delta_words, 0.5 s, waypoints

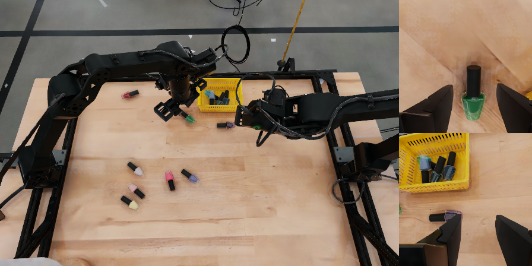R 170 625 346, -20 78 59, 97 24 1, 28. L -52 701 412, 1 100 0, 69 0 72, 36. Camera 742, 0 91 42, 100 0 0

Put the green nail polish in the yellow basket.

R open 1 L down 26 away 1 tipaway 0 close 36
